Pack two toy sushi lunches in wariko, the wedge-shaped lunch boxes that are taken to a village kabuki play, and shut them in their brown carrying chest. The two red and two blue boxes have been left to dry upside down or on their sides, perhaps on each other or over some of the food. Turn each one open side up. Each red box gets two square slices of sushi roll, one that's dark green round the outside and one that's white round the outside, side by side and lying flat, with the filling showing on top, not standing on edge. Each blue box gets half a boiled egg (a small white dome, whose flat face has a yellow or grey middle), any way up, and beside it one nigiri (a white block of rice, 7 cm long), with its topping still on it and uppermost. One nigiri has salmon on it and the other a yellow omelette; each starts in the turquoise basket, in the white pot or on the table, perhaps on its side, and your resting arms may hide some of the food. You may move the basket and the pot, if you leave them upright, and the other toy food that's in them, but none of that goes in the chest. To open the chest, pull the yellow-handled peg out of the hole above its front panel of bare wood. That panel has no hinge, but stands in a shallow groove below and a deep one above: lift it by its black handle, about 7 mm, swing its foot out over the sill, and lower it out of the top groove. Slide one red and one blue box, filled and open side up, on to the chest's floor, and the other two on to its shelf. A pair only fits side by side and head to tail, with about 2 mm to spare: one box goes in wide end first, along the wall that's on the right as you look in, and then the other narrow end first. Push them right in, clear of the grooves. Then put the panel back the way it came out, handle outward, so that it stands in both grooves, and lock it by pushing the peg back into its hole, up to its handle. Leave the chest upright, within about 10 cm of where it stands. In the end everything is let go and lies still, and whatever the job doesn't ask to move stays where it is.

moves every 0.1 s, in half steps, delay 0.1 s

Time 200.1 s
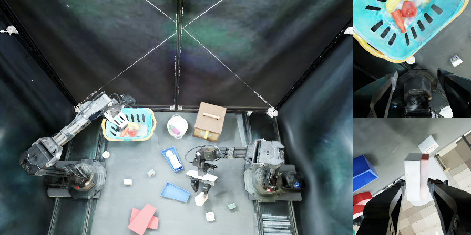C564 R532793284506563423580451466032 L430750360498600496574499432062

R515510524501500452490
R513508529503500453490
R516508530505500453490
R516508532507500453490
R516508532507502453490
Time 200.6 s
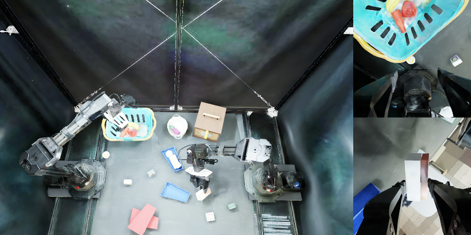C564 R536795290528560425559428464032 L430750360498600496574499432062

R514506533509502457490
R511504529508502463490
R511500523507500469490
R508498513504502479490
R507498511504502481490
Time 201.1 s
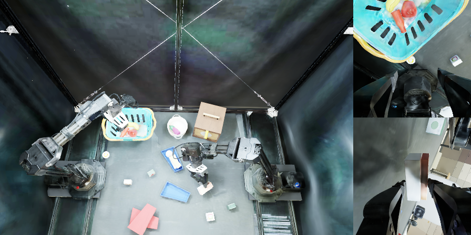C564 R539797297543555429539417459032 L430750360498600496574499432062

R505498511506502481490
R506498513506502479490
R506498515506502479490
R508498513506502481490
R505496506503502488490
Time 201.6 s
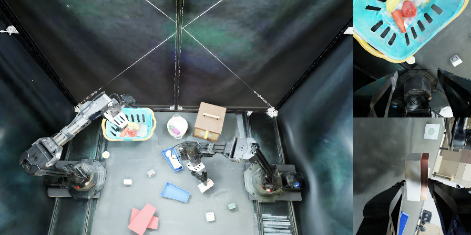C564 R540798300550553431529415455032 L430750360498600496574499432062

R502494502501502492490
R502494498499502494490
R502496498
R502496498
R502494498
R502494498
R502494498
R502494498
R502494498
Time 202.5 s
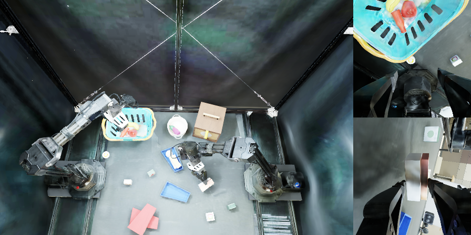C564 R540798301552552432526415455032 L430750360498600496574499432062

R500496498
hold
hold
hold
R500512498
R500522498
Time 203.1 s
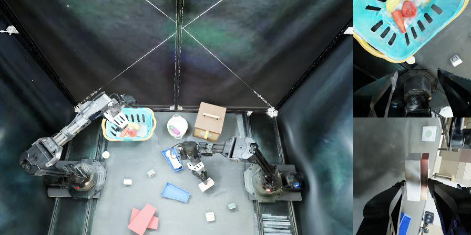C564 R540798301552551431525414455032 L430750360498600496574499432062

R498524498
R500522498
R500518500
R500520500
R500514500
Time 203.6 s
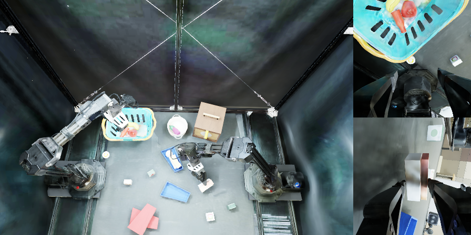C564 R540802301552551431524414454032 L430750360498600496574499432062

R500514500
R500516500
R500514500
R500510500
R500504500
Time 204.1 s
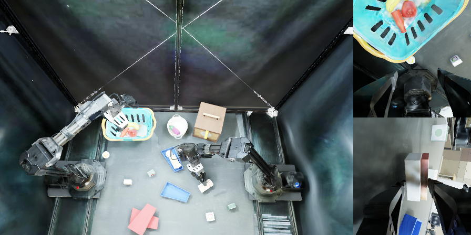C564 R540805301552551431523414454032 L430750360498600496574499432062

hold
hold
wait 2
R500502500500500502514
R500502500500500502511
R502500500500500500507
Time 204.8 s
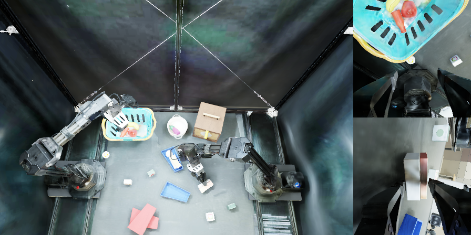C564 R540805301551551431524414454038 L430750360498600496574499432062

hold
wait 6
R498500504
R493498509
R488500515
R482502520
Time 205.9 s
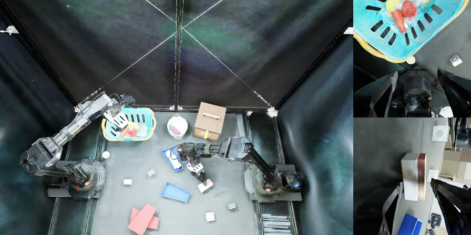C564 R540805301552551431524414455042 L430750360498600496574499432062

R480502522
R480500520
R482500518
R484500516
R486500516
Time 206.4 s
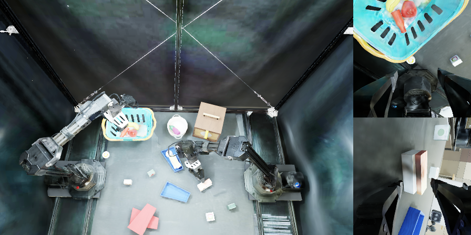C564 R537804305552551431525414455042 L430750360498600496574499432062

R484500516
R486502516
R489502511
R491500509
R493502505
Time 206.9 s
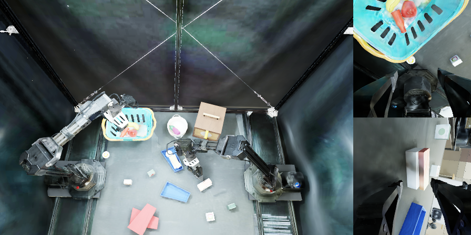C564 R535804308552551431525414455042 L430750360498600496574499432062

R494502503
R494502503
R494502503
R494502503
R494502503
R496502500
R496500500
hold
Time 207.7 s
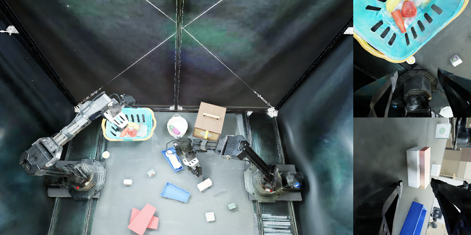C564 R535804308552551431524414455042 L430750360498600496574499432062

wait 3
R495470507
R490440515502500502500
R499442510522502516500
R510454501540502532500
R523476487553502542520
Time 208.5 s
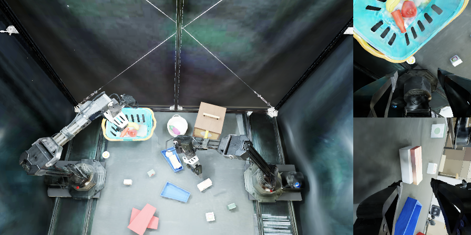C564 R534798310549558434527419448042 L430750360498600496574499432062

R530490478559500544520
R533498474561500543512
R533500476561500543500
R534502478559500544500
R534502478559498544500
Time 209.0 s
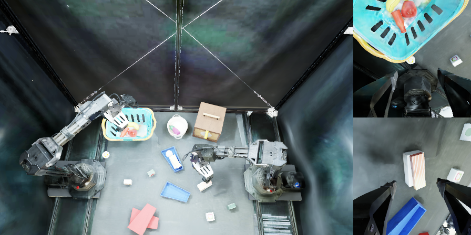C564 R539796307523592467543460419061 L430750360498600496574499432062

R530504480553496538500
R526504483546496533500
R517506492526494519500
R510506497511492509500
R506508501504496502500
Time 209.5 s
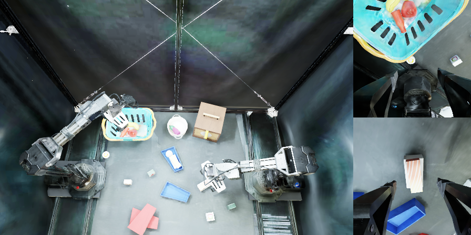C564 R544796304500600499546499411061 L430750360498600496574499432062

R506506501
R506506499
R506506499
R506506499
R506506499
R506506499
R506506499
R504506498
R504506498
R504506500
R504506500
R504506498
R504506500
R504522500
R504538500
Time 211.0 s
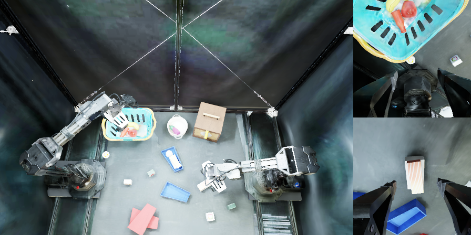C564 R544796304499600500546500411061 L430750360498600496574499432062

R506552499500494498500
R506556501502494496500
R508562501501494494500
R512566501501494494500
R512548501499494494500
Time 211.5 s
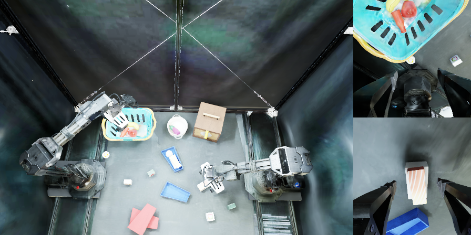C564 R544805304499600500546500411061 L430750360498600496574499432062

R510528501500494496500
R508512501
R506504501500496500500
R506504499
R504504500
R506504499
R506504499
R506504501
R506506499
R506506501
R506506499
R506506501
R508506501
R508506501
R508506501
R508506501
R506504501
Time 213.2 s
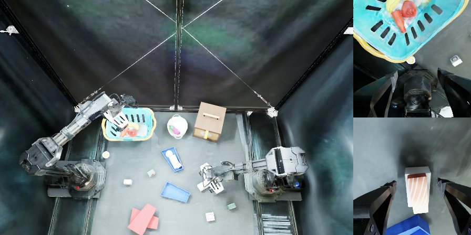C564 R544808305500600500547500412061 L430750360498600496574499432062

R504504500
R504502500
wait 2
R502502500502498500494
R502502500502498500494
R502502500500498500488
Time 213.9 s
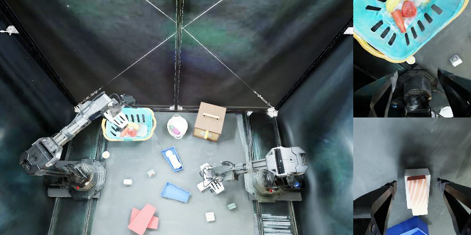C564 R544808305500600500548500412058 L430750360498600496574499432062

R502502498500498500488
R502502498500500500488
R502500498500500500488
R502500498500500500488
R502500498500498500488
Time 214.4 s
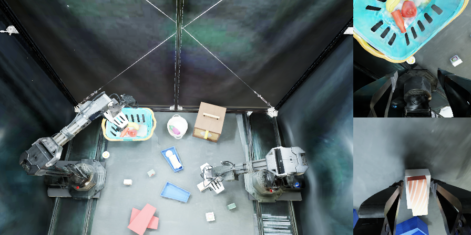C564 R544809305500600500548500412038 L430750360498600496574499432062

R502502498500498500488
R500500498500500500494
R502500498500500500494
R500470498500498500494
R498438498500498500504
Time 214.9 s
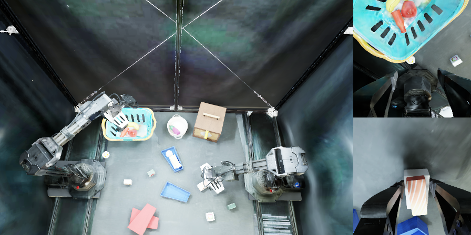C564 R545808305500600500548500412036 L430750360498600496574499432062

R479436494502472502500
R459446491502448504500
R449468490505432506500
R444480484505426506500
R442488483505424506500
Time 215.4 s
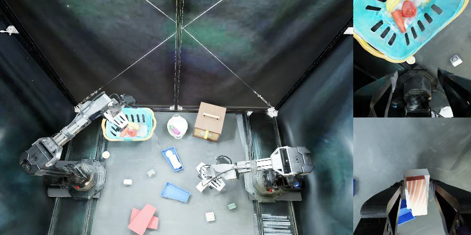C564 R539798304498600501572502431036 L430750360498600496574499432062

R440490485507424505500
R440492485507424505500
R442492483509424505500
R440492483509426505500
R437490481509424505500
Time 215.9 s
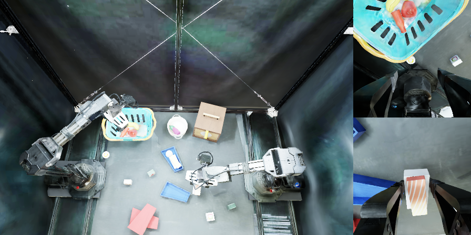C564 R528796302494600503598507483036 L430750360498600496574499432062

R437492479511424505500
R437490479511424505500
R437490477511424505500
R437490477511424505500
R435490475513424505500
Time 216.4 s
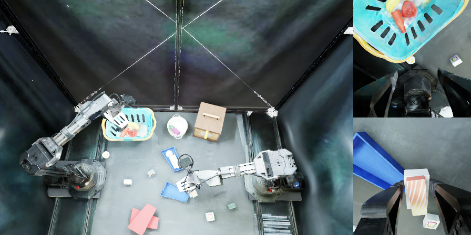C564 R517795298490599505591507541036 L430750360498600496574499432062

R435488473513426507500
R436488471513426507500
R438488469513426507500
R444488472511434505500
R451490473511444505500
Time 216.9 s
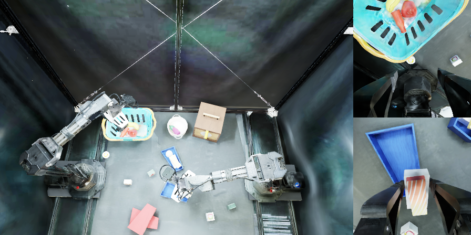C564 R506795294486599506554502584036 L430750360498600496574499432062

R463488480507466505500
R476490485503484506500
R485490490500494504500
R487490491
R487488489
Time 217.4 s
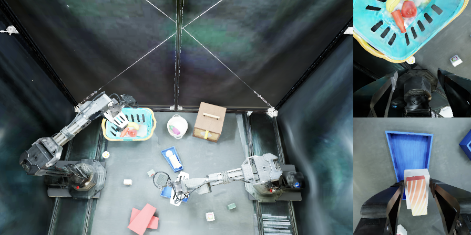C564 R502795292484599507537499593036 L430750360498600496574499432062

R487490489
R487488489499498506500
R487488489499498506500
R487490489
R489490491
R489490491
R489490491
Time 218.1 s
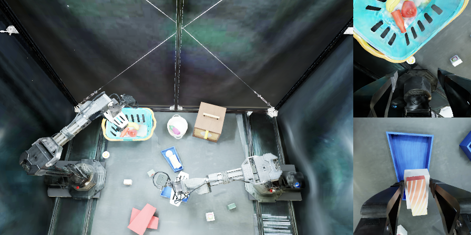C564 R502795292484598507537500593036 L430750360498600496574499432062

R491490491
R491490491
R491490491
R491490491
R491490491
R491492495
R494494497
R496496498
hold
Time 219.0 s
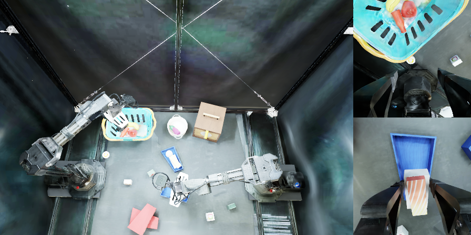C564 R501794291482598506536500593036 L430750360498600496574499432062

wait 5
R500510500
R498522502
R500534502
R504544504
R509536505
R511534505
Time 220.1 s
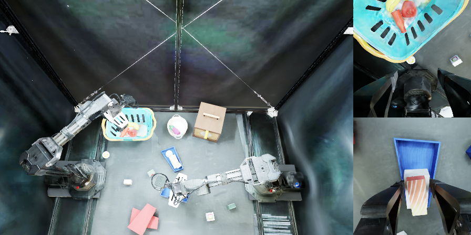C564 R499797290480598506536502593036 L430750360498600496574499432062

R511534505
R511536507
R511532507
R511522505
R511518507
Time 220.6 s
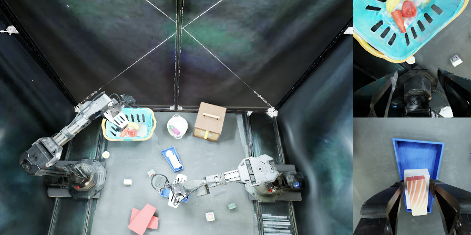C564 R498800290480598506535502594036 L430750360498600496574499432062

R517516504
R520516502
R524516501
R524512499
R520506500
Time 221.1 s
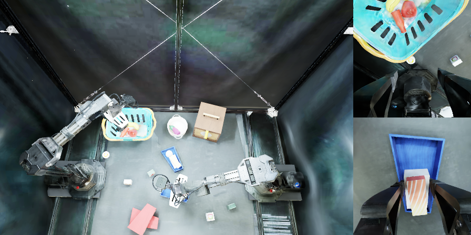C564 R500803290481598506536501593036 L430750360498600496574499432062

R514500500
R510496503
R508498503
R508498503502500500514
R508498503502500500507
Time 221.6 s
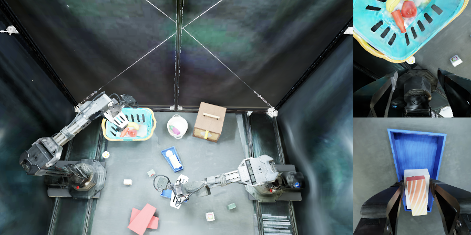C564 R501803290482598506536501593038 L430750360498600496574499432062

R508498503
R508498503
R508498503
R508498503
R508498503
R508498503
R506500503
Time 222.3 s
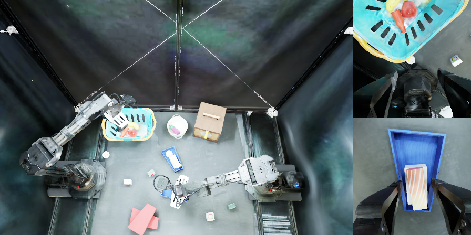C564 R501803290481598507535500594043 L430750360498600496574499432062

R506500503
R504500502
hold
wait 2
R502470502 L486524487504488500500
R502440502 L473548475508476497500
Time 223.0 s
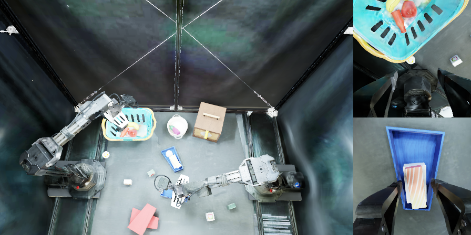C564 R502803290482598507536500593043 L430750360498600496574499433062

R514416515498504500500 L453576461511464495500
R524408530498506500500 L444594452513456494500
R551418559496512498500 L436610447515450494500
R574432588495518494500 L433616443515448494500
R592446602495522493505 L431618441515448494500
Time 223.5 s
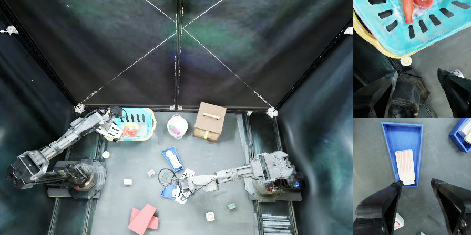C564 R509786295483598506539501592043 L419769351502600505592501461062

R598450603495522491505 L431620439515450494500
R600452599493522491517 L440608447513456494500
R602454597493522489515 L446594454512464497500
R602454597493522489509 L467560472506480499500
R601456595493522489500 L483530488502494502500
